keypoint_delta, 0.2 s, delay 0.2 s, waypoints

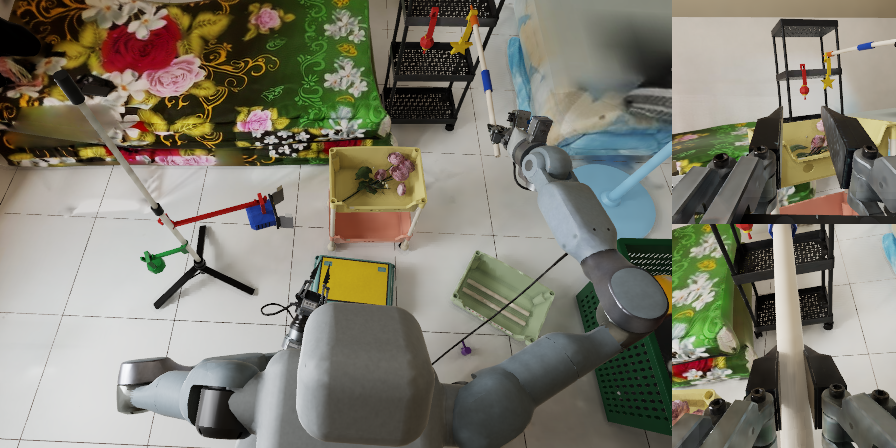R 474 944 806, -10 53 84, 99 14 3, 15. L -8 1080 425, 32 -33 89, 95 8 -31, 25. Camera 1535, 2 89 45, 100 -2 0

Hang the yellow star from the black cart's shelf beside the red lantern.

R500505530514503500486499499 L499501501506500497498499500
